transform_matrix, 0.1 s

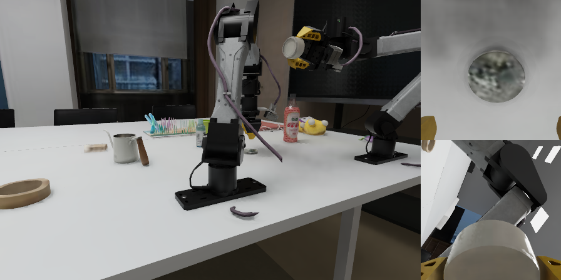R 115 -1 347, 0 100 -2, -45 1 89, 59. L 264 49 74, 2 -6 -100, -89 44 -5, 84. Camera -404 538 219, 88 -43 -21, -44 -90 0
right matrix: -0.893 -0.450 -0.002 0.115 -0.010 0.015 1.000 -0.001 -0.450 0.893 -0.018 0.347; gripper: 0.059
left matrix: -0.447 -0.894 0.022 0.264 -0.894 0.445 -0.058 0.049 0.042 -0.046 -0.998 0.074; gripper: 0.084

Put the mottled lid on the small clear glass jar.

right matrix: -0.893 -0.451 -0.004 0.115 -0.011 0.014 1.000 -0.001 -0.451 0.893 -0.017 0.347; gripper: 0.048
left matrix: -0.464 -0.886 0.007 0.263 -0.886 0.464 -0.012 0.048 0.008 -0.012 -1.000 0.064
